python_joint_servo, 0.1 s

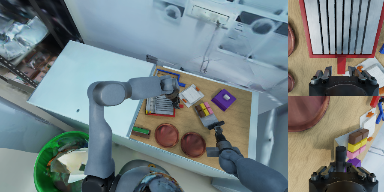R joints -89 -50 23 133 24 -27 17, 479 -284 96, 76 7 -65, 55 46 70, 24. L joints 118 77 -68 -83 81 -25 -31, 542 -41 73, 9 -41 -91, 97 23 0, 42. Camera 104 57 1068, 39 14 -91, 33 -95 0
right.servo_j([-1.550, -0.875, 0.393, 2.313, 0.426, -0.477, 0.303])
right.gripper.move(0.024)
left.servo_j([2.061, 1.350, -1.195, -1.446, 1.413, -0.430, -0.537])
left.gripper.move(0.042)

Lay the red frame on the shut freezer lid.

right.servo_j([-1.612, -0.903, 0.395, 2.308, 0.480, -0.500, 0.376])
right.gripper.move(0.000)
left.servo_j([2.108, 1.355, -1.222, -1.424, 1.427, -0.446, -0.509])
left.gripper.move(0.000)
